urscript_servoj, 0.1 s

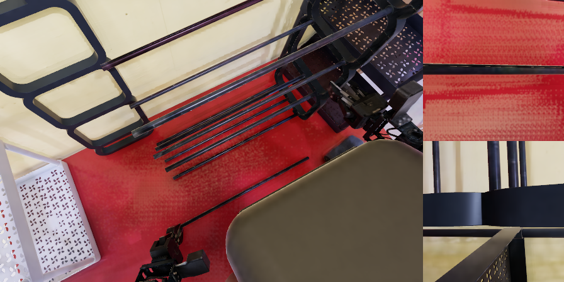R joints 68 -31 -24 -136 -39 -5 -7, 294 -376 255, 97 2 -25, 1 -100 -4, 23. L joints 51 51 -21 -129 -45 19 -17, 163 183 39, 47 -40 -78, -85 2 -52, 10. Camera 156 67 848, 25 -13 -96, -46 -89 0
servoj([1.1931, -0.5409, -0.4168, -2.3739, -0.6878, -0.0944, -0.1154]) # right
rq_move(199) # right
servoj([0.8919, 0.8870, -0.3709, -2.2497, -0.7797, 0.3347, -0.2933]) # left
rq_move(230) # left

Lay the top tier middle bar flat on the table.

rq_move(255) # right
servoj([0.8788, 0.8853, -0.3720, -2.2417, -0.7672, 0.3328, -0.3103]) # left
rq_move(255) # left
